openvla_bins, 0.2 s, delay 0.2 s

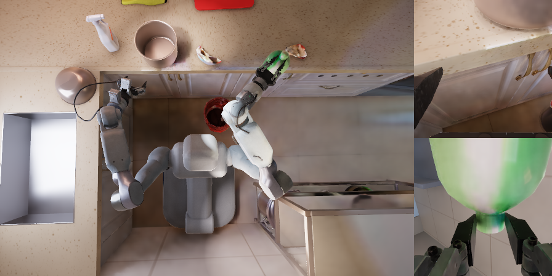R 300 -320 850, 65 -76 5, -76 -65 2, 31. L -368 -312 1116, 20 -75 64, 96 26 1, 101. Camera 1942, 4 -8 -100

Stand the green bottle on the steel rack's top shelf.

143 145 122 130 129 139 0 128 128 128 128 128 128 255
